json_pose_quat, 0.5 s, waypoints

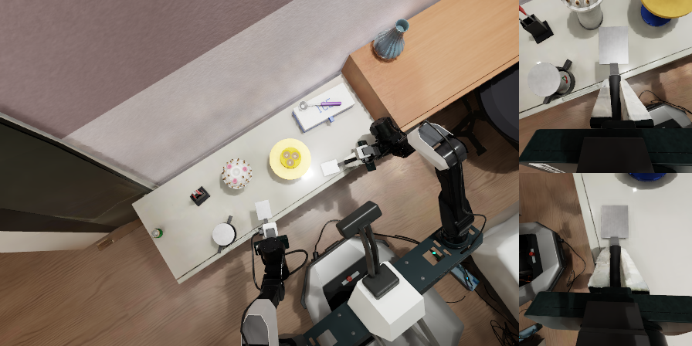R 357 -211 31, 25 73 -64, 95 -32 0, 16. L 332 180 145, 60 -25 -76, -40 -92 -1, 16. Camera 350 197 1418, 12 -8 -99, -59 -81 0
{"right": {"position": [0.357, -0.211, 0.031], "rotation": [0.245, -0.736, -0.528, -0.346], "gripper": 0.016}, "left": {"position": [0.332, 0.180, 0.145], "rotation": [0.066, 0.917, -0.194, 0.342], "gripper": 0.016}}

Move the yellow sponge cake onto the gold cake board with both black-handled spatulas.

{"right": {"position": [0.357, -0.212, 0.021], "rotation": [0.247, -0.737, -0.527, -0.344], "gripper": 0.000}, "left": {"gripper": 0.000}}
